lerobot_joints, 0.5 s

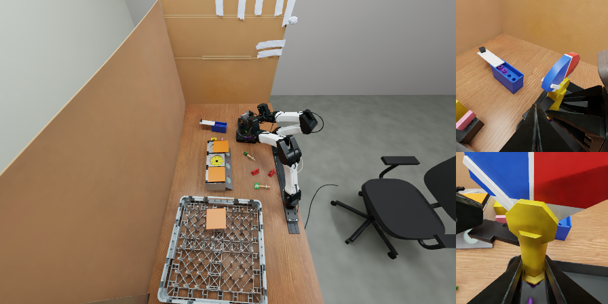R joints -40 46 17 -3 -37 -21, 259 -341 154, 90 0 -43, 0 -100 0, 23. L joints -62 118 85 11 4 -5, 281 -290 209, 38 -85 -37, -89 -45 11, 0. Camera 379 622 1060, 0 -61 -79, -100 0 0
{"right_j1.pos": -40.4, "right_j2.pos": 45.6, "right_j3.pos": 17.0, "right_j4.pos": -3.4, "right_j5.pos": -36.8, "right_j6.pos": -20.6, "right_grip.pos": 25, "left_j1.pos": -61.5, "left_j2.pos": 118.2, "left_j3.pos": 84.9, "left_j4.pos": 11.0, "left_j5.pos": 4.3, "left_j6.pos": -5.0, "left_grip.pos": 0}

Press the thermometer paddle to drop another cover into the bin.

{"right_j1.pos": -40.6, "right_j2.pos": 45.6, "right_j3.pos": 17.9, "right_j4.pos": -2.5, "right_j5.pos": -38.4, "right_j6.pos": -20.4, "right_grip.pos": 0, "left_j1.pos": -62.6, "left_j2.pos": 121.7, "left_j3.pos": 82.6, "left_j4.pos": 11.3, "left_j5.pos": 3.9, "left_j6.pos": -5.4, "left_grip.pos": 0}
